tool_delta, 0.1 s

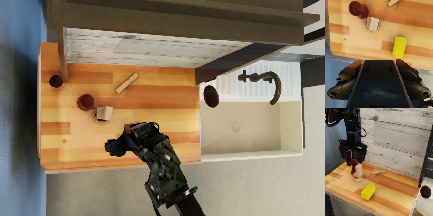R 103 546 -39, -5 100 0, 98 5 17, 56. Camera 792, 30 95 5, 95 -30 0

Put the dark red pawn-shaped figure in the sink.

R505496504499500497500
